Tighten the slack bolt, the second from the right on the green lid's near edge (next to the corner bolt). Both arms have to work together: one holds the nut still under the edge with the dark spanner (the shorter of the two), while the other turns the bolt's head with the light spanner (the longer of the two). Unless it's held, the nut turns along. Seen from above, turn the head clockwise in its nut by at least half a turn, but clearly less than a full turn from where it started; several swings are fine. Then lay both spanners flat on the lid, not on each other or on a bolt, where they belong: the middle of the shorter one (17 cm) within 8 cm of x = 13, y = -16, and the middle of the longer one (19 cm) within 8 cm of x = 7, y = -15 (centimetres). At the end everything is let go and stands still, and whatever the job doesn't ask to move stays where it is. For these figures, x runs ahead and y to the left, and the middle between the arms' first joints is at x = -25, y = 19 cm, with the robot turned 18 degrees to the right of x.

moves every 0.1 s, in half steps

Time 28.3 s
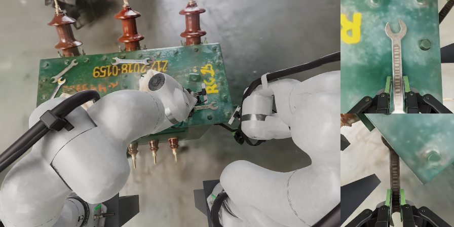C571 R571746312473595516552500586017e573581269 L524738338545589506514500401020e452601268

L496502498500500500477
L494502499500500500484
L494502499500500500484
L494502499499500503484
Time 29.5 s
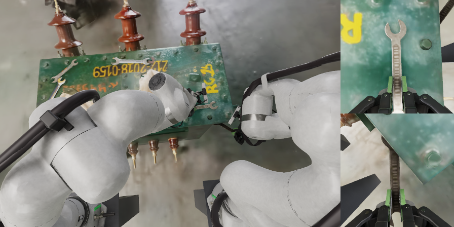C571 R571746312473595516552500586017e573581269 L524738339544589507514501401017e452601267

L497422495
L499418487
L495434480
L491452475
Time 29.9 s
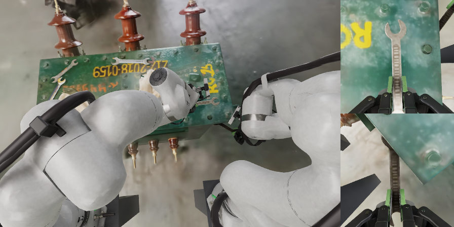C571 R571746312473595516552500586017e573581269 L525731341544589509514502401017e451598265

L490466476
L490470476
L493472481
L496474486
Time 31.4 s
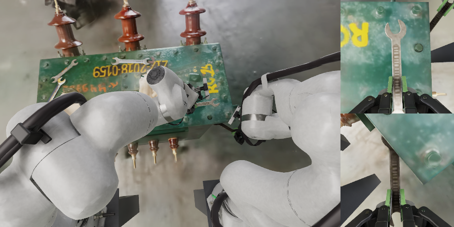C571 R571746312473595516552500586017e573581269 L523727338544589506514500401017e449595262

hold
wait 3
L500500493500496500490
L499500484499492503490
L497496457500478507490
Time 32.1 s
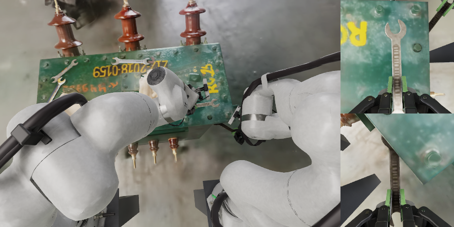C571 R571746312473595516552500586017e573581269 L524727336544590506516499401017e449594261

L493492436500466512490
L489488415500458514490
L486486402499454517490
L484486430500466512490
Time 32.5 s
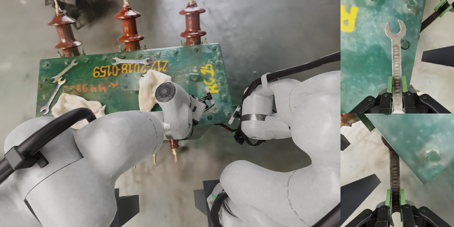C571 R571746312473595516552501586017e573581269 L524727324535593511535498406017e451591252

L482484433500464512490
L479484433497460511490
L482486452499468510490
L488486446500470507490
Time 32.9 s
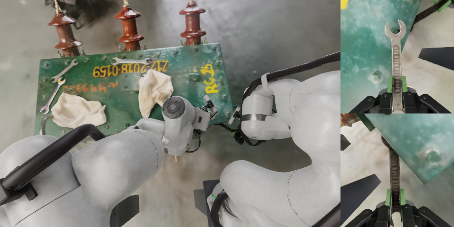C571 R571746312473595516552501586017e573581269 L522726314526596514551499414017e451588243

L491488447499470506490
L490488450499472506490
L496494455499476506490
L498500463498482504490
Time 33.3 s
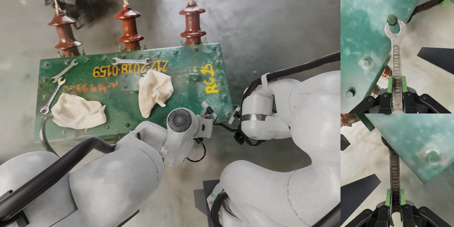C571 R571746312473595516552501586017e573581269 L520726306519597516563501422017e451587236

L500502474498486501490
L501508490500492500490
L503510501
L507512507
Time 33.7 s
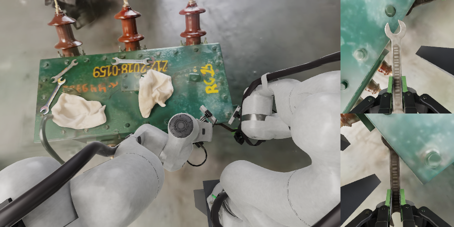C571 R571746312473595516552501586017e573581269 L519728303517597515567500425017e451587234

L511516510
L512518511
L514520510e518514517
L516514514
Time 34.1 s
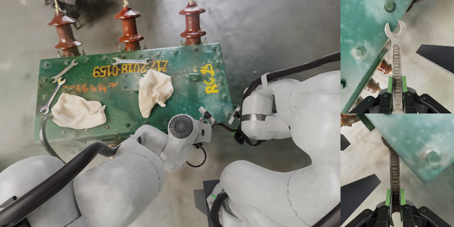C571 R571746312473595516552501586017e573581269 L518730302516598515567500425017e452587235

L517508516504500495490
L518504517504500495490
L518502517507502496490
L519500516507502496490
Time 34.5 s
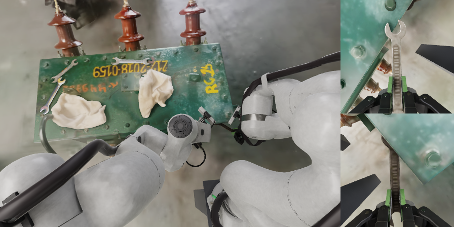C571 R571746312473595516552501586017e573581269 L518731302516598514567500426017e452588236

L519500516507502496490
L519500516505502497490
L518502514505502497490
L518502514505502497490
L518502514505502497490
L518502514505502497490
L518502514505502497490
L517502516505502497490
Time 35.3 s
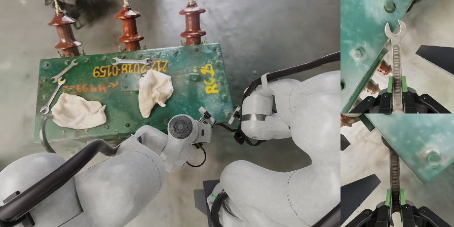C571 R571746312473595516552501586017e573581269 L519730303517597515567500426017e452588236

L514502515
L509502511
L507500507
L506500506
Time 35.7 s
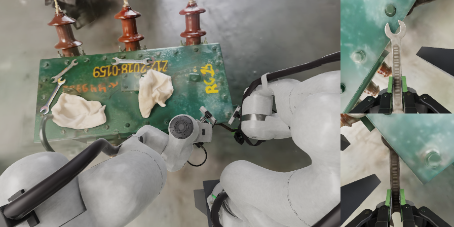C571 R571746312473595516552501586017e573581269 L519731304517597516567500426017e453588236

L506500506
L506500506
L505500504
L505500504
L505500504
L505500504
L503500505
L503500505
L502500503
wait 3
R495500503 L505502508
R489498505 L507506512
R483498506 L511508517
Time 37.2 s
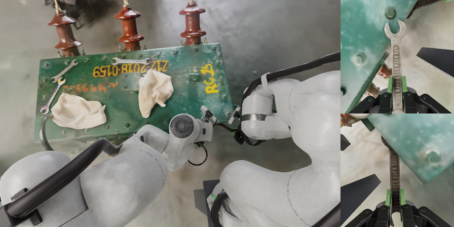C571 R571746312473595516552501586017e573581269 L520731304518597517566501425017e453589237

R478498509 L513510518
R473498510 L514510519
R471498511 L514508519
R473498510 L513506518
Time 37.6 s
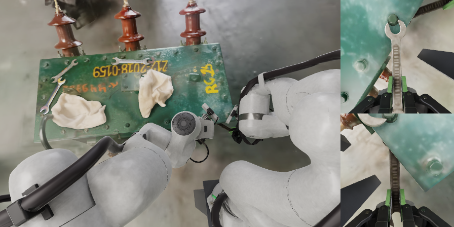C571 R568746313473595515551501586017e572581270 L522732308518597518566501425017e455591238

R472498508 L514504515
R475500506 L510502513
R483500503 L509502511
R490500499 L509502511
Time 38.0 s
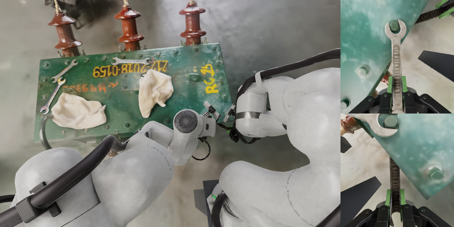C571 R566746314472595516551501586017e571581270 L524732310518597518566502425017e457592239

R494500499 L507502507
R496500498 L505504504
R496500498
R496500498 L501504497
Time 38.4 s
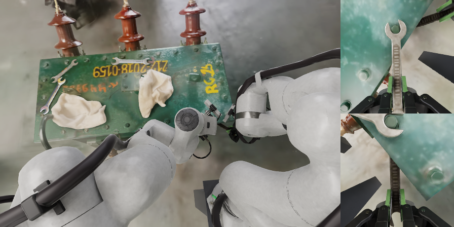C571 R565746314472595516551501586017e571581270 L525732312518597519566502425017e457592239

R496500498 L500502496
R496500498 L500502496
hold
hold
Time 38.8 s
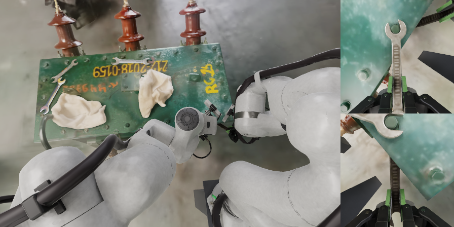C571 R565746314473595516552501585017e571581270 L525732311518597518566501425017e458592239

L500500496
L500500496
L498500497
L498500497
L498500497
L492500503503510505490
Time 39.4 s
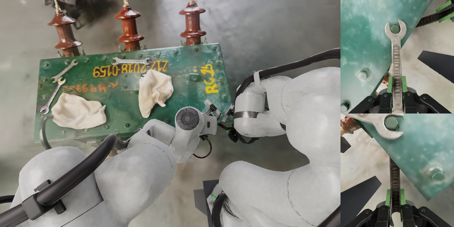C571 R565746314473595516552501585017e571581270 L525732311518597517566501425017e458592239

L488500507508520509490
L483498515516534514490
L480496522521542518490
L479492527524548516490
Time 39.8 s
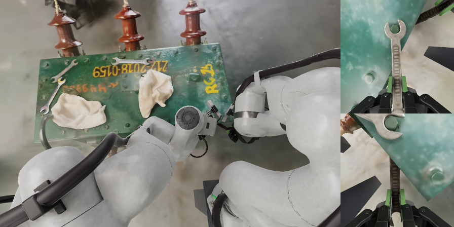C571 R565746314473595516552500585017e571581270 L523732314516597520554508416017e458593240

L480490532522552512490
L480494536519554507490
L480496543512558504490
L482498547510560501490
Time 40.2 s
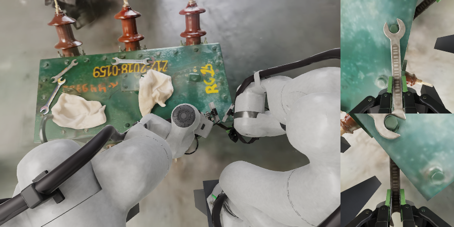C571 R565746314473595516552500585017e571581270 L521732318517596522534515407017e457593243

L486500549506560499490
L491502550504560500490
L494506551504558500490
L497510549504558500490
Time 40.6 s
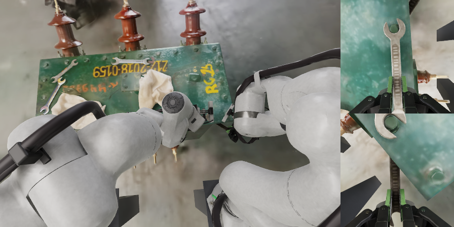C571 R565746314474595516552500585017e571581271 L519733325524595517502517401017e450592256

L500514549503558501490
L505516549501558502490
L507518550501558502490
L512518549501558502490e477530569
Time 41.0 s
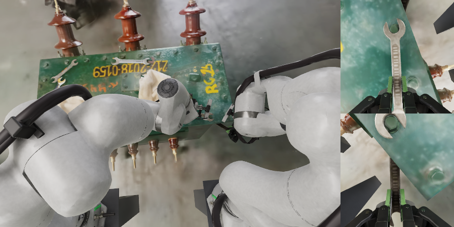C571 R565746314474595516552500585017e571581271 L519733331529595511477518404017e446594264

L515518547501558502490e480532567
L520516547502558503490
L521516546502560503490
L526516545502560503490
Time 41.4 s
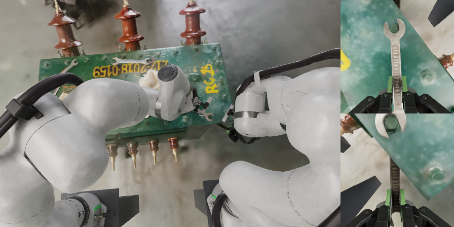C571 R565746314474595516552500585017e571581271 L521733338531595502449518416017e442598272

L529516543502560503490
L533518541502560503490
L533518538502560503490
L537518536502560503490
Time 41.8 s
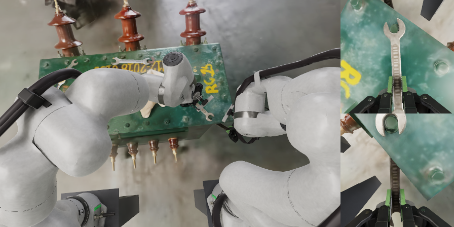C571 R565746314474595516552500585017e571581271 L525733344531595493427519434017e442603278

L539518532502558503490
L529518524502544503490
L529518520502540503490
L527518516502536503490
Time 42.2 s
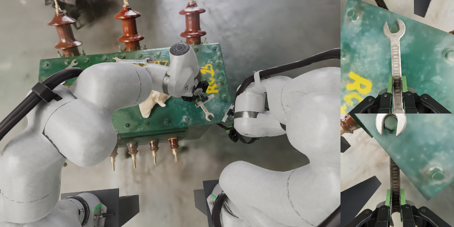C571 R565746314474595516552500585017e571581271 L529733347529595487416519450017e443607282

L526518515502534503490
L523518514500530504490
L524518511500528504490
L522518510503528505490
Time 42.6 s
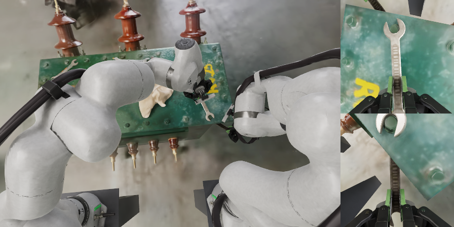C571 R565746314474595516552500585017e571581271 L532733349527595483409519464017e444612285

L522518510503526505490
L520518509503524505490
L516518507503518505490
L510518505503512505490
